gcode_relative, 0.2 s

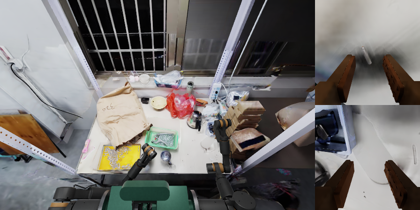R 520 -504 102, 17 -1 -99, -98 -10 -17, 29. L 345 49 20, -1 0 -100, 82 -57 -1, 26. Camera -41 -54 1179, 64 2 -76, 0 -100 -3

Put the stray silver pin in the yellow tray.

T1 G91 G1 X0.0 Y0.0 Z0.0 A0.0 B0.0 C0.0 S29.1
T2 G91 G1 X0.3 Y1.5 Z-1.6 A0.1 B0.1 C0.1 S24.8
